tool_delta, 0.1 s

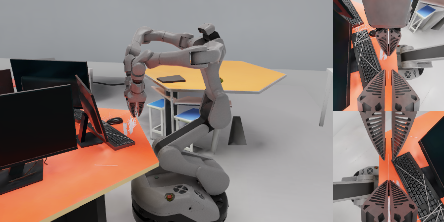R -197 687 1806, 9 93 -36, -97 0 -23, 0. L -177 648 1722, -9 93 35, 97 1 24, 20. Base. Camera 814, 0 34 94, 100 0 0

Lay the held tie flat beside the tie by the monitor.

R500500500500500500499 L500500517500500500501 B500500500
